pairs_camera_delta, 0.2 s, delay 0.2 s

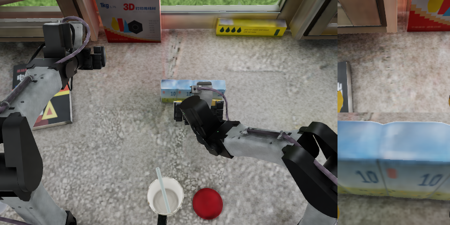R 88 -29 845, -6 -47 88, 100 -3 5, 94. L -266 -184 823, 0 -37 93, 100 1 0, 94. Camera 800, 0 -44 -90

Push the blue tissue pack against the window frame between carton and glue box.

R: position x=+17 y=+13 z=+27 rotation rx=-0.9 ry=+3.6 rz=+1.6 | L: position x=+0 y=+0 z=+0 rotation rx=-0.1 ry=-0.1 rz=-0.1 grip=+1
